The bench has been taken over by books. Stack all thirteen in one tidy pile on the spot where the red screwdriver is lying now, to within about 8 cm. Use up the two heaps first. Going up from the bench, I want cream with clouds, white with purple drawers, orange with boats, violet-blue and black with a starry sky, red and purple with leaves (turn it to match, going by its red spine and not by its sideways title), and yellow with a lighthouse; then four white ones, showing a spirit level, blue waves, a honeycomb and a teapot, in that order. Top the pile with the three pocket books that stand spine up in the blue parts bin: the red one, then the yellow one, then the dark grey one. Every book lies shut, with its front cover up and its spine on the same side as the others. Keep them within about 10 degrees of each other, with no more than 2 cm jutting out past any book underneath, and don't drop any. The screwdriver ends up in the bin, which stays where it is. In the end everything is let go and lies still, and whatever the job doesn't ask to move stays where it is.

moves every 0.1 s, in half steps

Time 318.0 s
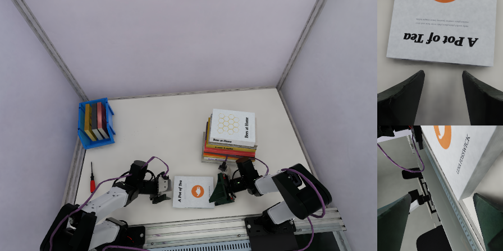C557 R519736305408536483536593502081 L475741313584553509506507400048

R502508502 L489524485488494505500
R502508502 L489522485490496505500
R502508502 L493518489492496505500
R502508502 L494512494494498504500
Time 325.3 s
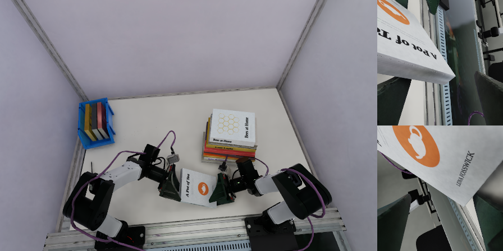C557 R519736305408536483536593503081 L489719305593521469499418442080

R502508502 L525512538480450529500
R502508502 L527508540482448527500
R502508502 L527506544482446523500
R502508502 L525504546484444521500
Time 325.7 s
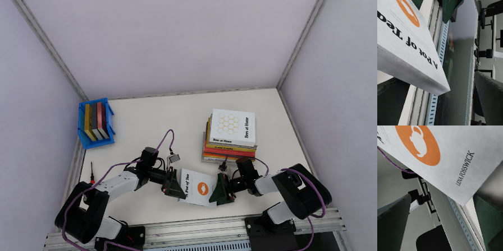C557 R519736305408536483536593503081 L491720306594530482520412457080

R502508502 L518508549485442517488
R502508502 L514512551485440515488
R502508502 L508512551483438513481
R502508502 L506510551483436511489
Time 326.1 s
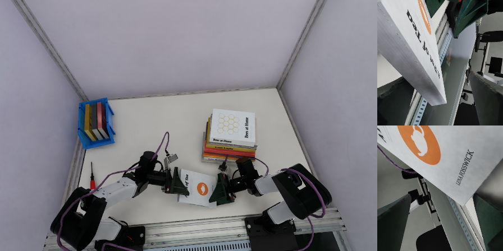C557 R519736305408536483536593503081 L493722308593538497536410476063

R502508502 L502506550485434507482
R502508502 L500504552488434505489
R502508502 L498502550496446502476
R502508502 L497500548504460498483
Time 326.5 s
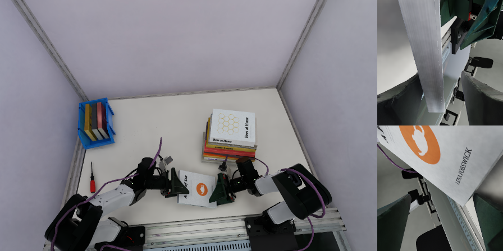C557 R519736305408536483536593503081 L493725309589544511545411495039

R502508502 L493504546510472497460
R502508502 L489508543514478495466
R504492500500502498500 L491504541516480495477
R506474498498502500505 L495496538519484493481
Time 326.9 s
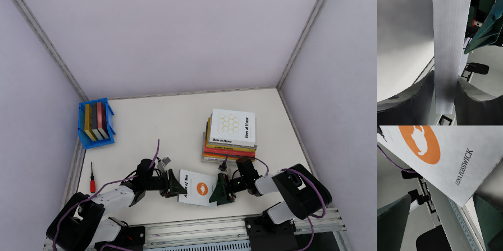C557 R519736305408537484537593503081 L492728310588545514546411499020

R523450490 L491482535517484487481
R537434485 L487470537515484481481
R544424479494500504500 L485462535516484477490
R534438480490498503500 L490460533516486477490
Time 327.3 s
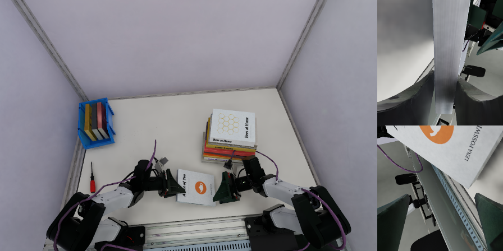C557 R524730305409540490540591507085 L489728311589543517544410502020

R528446470484494505500 L494454528518490477490
R523448466481492507500 L498450526520494475490
R520442473485494511500 L498448524520494475490
R515438481491496513500 L498448524522494476490
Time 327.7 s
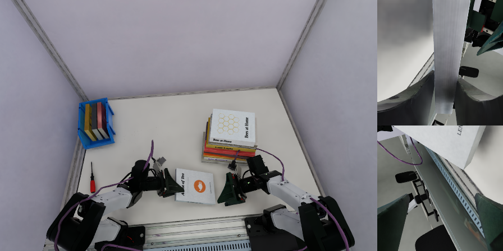C557 R528727302411544486544590504085 L489727312590540517540408505020

R511440483493496516500 L496452522522494478490
R509444483493496516500 L496452522522494480490
R507444486493496518500 L496452524522494480490
R505444490493498518500 L498454524522494480490
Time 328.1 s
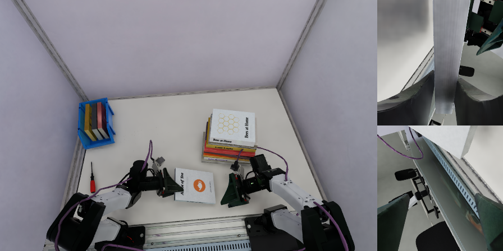C557 R531724300412544485544590504085 L488725312591537517536407506020

R503442492495498518500 L498454522522494480490
R500446494495500518500 L498458522521494482490
R496450498495500518500 L499462520521494485490
R494454500495502518500 L499464520521494485490
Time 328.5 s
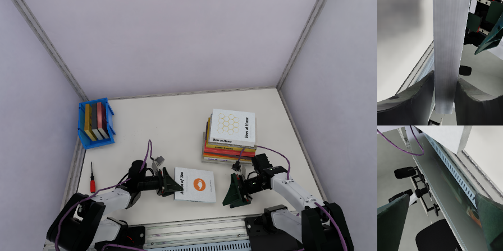C557 R532723299412545483545589504085 L488724312592534518533406505020

R492456503495502518500 L499466520521494487490
R492458505497502518500 L499466520521494487490
R489458507497502520500 L499468520521494489490
R490462505497502518500 L503468518523496490490
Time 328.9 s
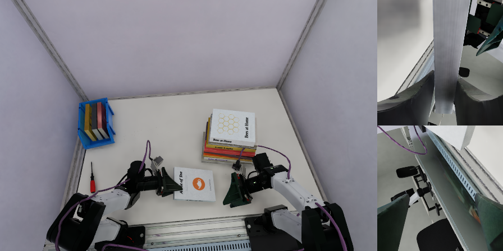C557 R532720299411542483542591504085 L487723313593532519532405506020

R492472501497502514500 L505468516523498490490
R494482500497502510500 L505472514521500491490
R496488500498502506500 L503478512516500495490
R498494500 L501486508510500497490
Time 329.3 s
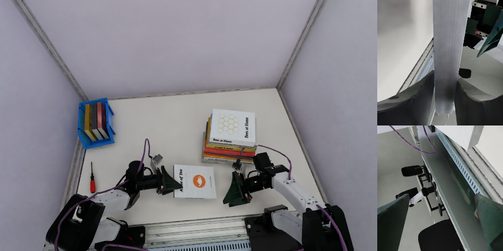C557 R531717299409537483537593504085 L488720314593528522529404500020

L502490506508500499490
L502496506
hold
hold
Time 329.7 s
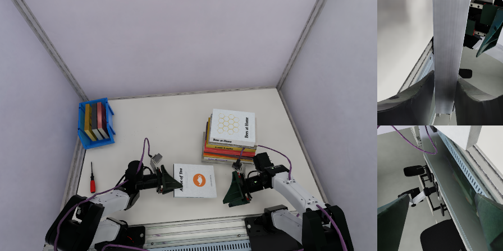C557 R531717299408536483537593502085 L488719314594527522528404498020

hold
hold
hold
hold
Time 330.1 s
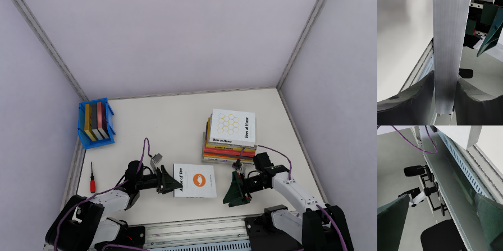C557 R531717299408536483537593502085 L488719314594527522528404497020

hold
hold
R507498515502516500500
R512494527504530500500
R519494541506544500490
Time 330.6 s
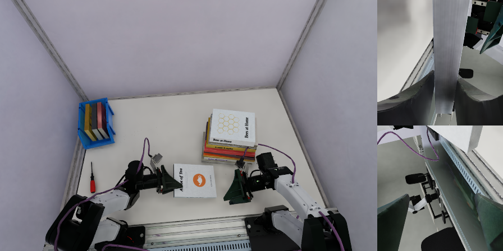C557 R532715302407536493536593502084 L488720314594527522528404497020

R521500546502548500490
R532506552496550502487
R540510557494550502494
R556514560494550500490 L506470502498502494490
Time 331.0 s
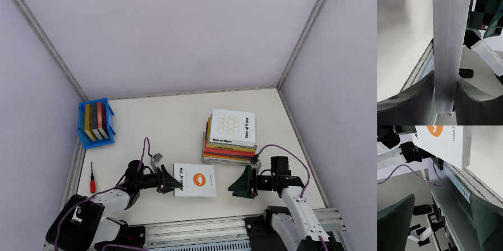C557 R538713312409534521534594495070 L488719315594527522528404497020

R564518553494546500494 L510442505501506486490
R548516532496530500495 L510440505501506486490
R548516524496522500495 L516424503503510482490
R550512524498518498495 L522416504501514480490
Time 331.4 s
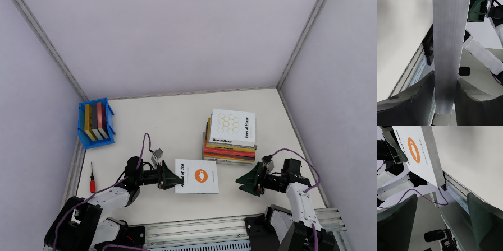C557 R548716319415536539532593483063 L490712317596521521522403495020

R564512533500522498500 L528408506502516476490
R572518533498522496500 L535404513502516476490
R572524527498516494500 L539408513502518478490
R572530527499514492500 L545412513501518480490
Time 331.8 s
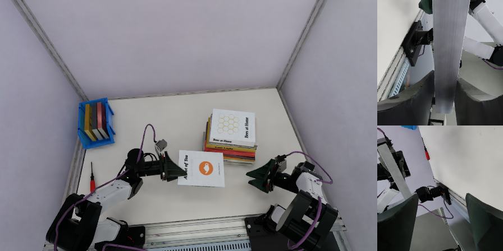C557 R560718326422536552527593475061 L494699321598510514512401491020

R549524516501506490500 L532438506501514486490
R549528516501502490500 L533440510501512490490
R553530520499498490500 L537442517499512492490
R570536531497502492500 L548432526498512494490
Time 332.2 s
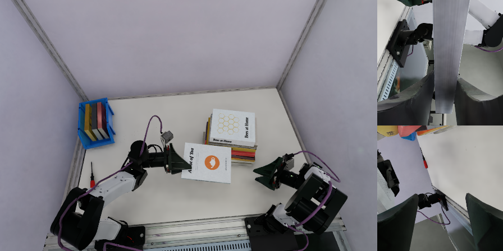C557 R569721330426538555527592473061 L499689324600504506505401487020

R553530522497500492500 L539452519496508496490
R525522508499496492500 L540460523492506499490
R506514496501494492500 L544464529490506503490
R500512494500494494500 L555458542490508505490
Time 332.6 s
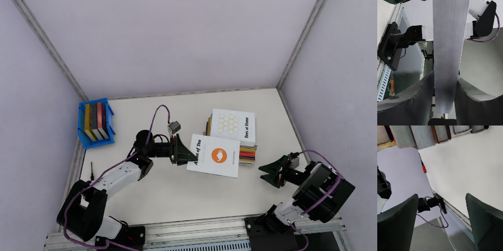C557 R575724333427539557528592472061 L505680328600501500501401485020

R500510496498494494500 L558456552489504509490
R500510496498494496500 L558462556489502511490
R498508496 L556474556487502513490
R498506496 L556488562487498515490
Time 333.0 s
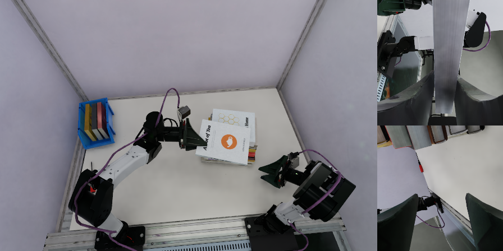C557 R575725333427540555530591473061 L514671338600503496502401484020

R496502496 L555496566485496517490
R496500498 L553500566485494517490
R496498498 L549504572485490515490
R496498500 L547510574485486513490
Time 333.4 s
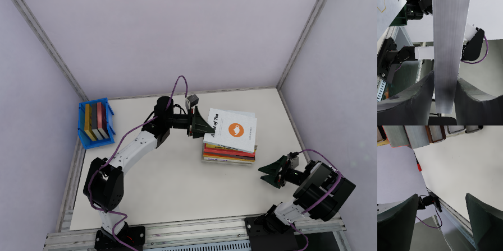C557 R575725332427541555531591473061 L521669349600507496507401488020

L541516571485484513490
L532516556487484511490
L525520546487484509490
L519522538490486505490
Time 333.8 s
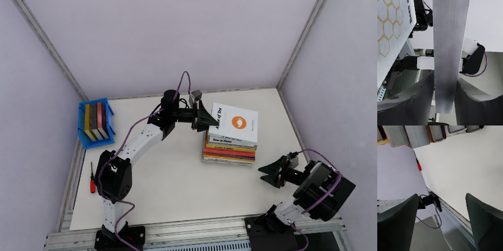C557 R575725332427541554531591473061 L525671358599511499511401493020

L517520535492486503490
L516518533494486502490
L514510531496488500490
L512500529498488498490
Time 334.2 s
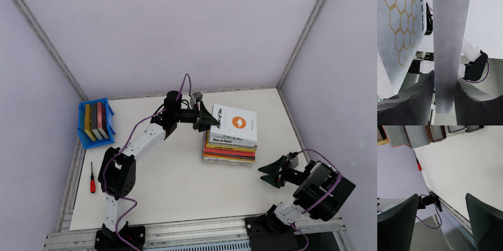C557 R575725332427541554531591473061 L526677361599513501513401498020

L510492527500488496490
L510490527502488496490
L510490527502488496490
L510490525502490496490
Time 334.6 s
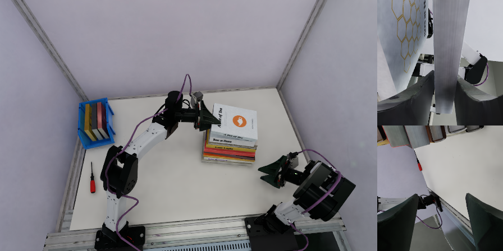C557 R575725332427541554531591472061 L527678363599512502512401499020

L509490519502490498490
L507486515502490498490
L505484510504490498490
L503482510504492498490
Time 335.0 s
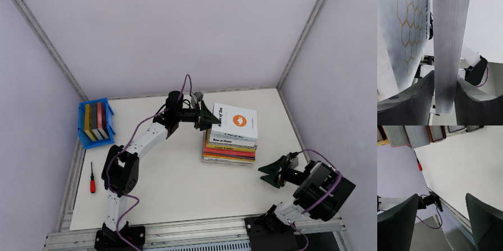C557 R575725332427541554531591472061 L528679364599513503513401500020

L503482510504492498490
L503482508504492496490
L502486506502494498490
L500488502
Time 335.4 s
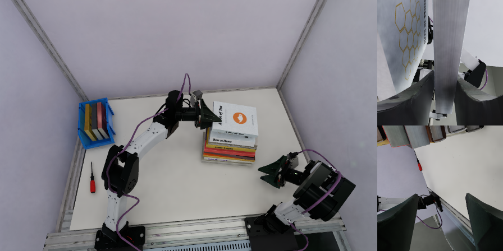C557 R575725332427541554531591472061 L528678366599512506512401499020

L498492500
L498492496
L498492496
L498492496
L498492496
L498492496
L498492496
L498492496
L498492496
L498494496
L497506492
L493518489
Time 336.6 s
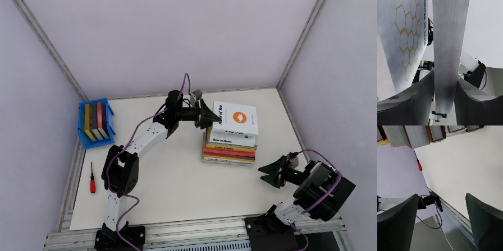C557 R575725332427541554531591472061 L528677366599512507512401499020

L495528490
L495540492
L498548494
L498550496
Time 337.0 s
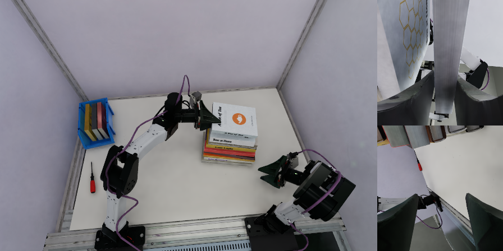C557 R575725332427541554531591472061 L528679365599511507511401498020

L498544496
L500538498
L500534498496500502519
L500532498496500502519
